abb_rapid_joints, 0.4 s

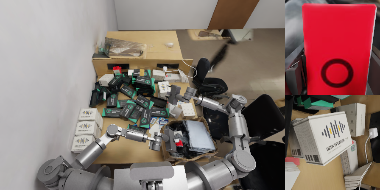R joints -9 51 2 -84 38 55 -9, 733 -250 269, 76 28 -59, 64 -22 73, 96. L joints 13 113 19 -61 -77 42 -17, 262 -276 157, -3 -61 -79, -100 4 0, 41. Camera -97 36 1415, 57 -3 -82, -6 -100 0
T_ROB_R: MoveAbsJ [-9.2,51.2,2.1,-83.8,38.0,54.6,-9.5], vmax, fine, tool0;
T_ROB_R: g_MoveTo 96.0;
T_ROB_L: MoveAbsJ [13.3,112.8,19.4,-60.9,-77.4,42.0,-16.5], vmax, fine, tool0;
T_ROB_L: g_MoveTo 41.5;

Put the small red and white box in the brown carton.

T_ROB_L: g_MoveTo 64.4;
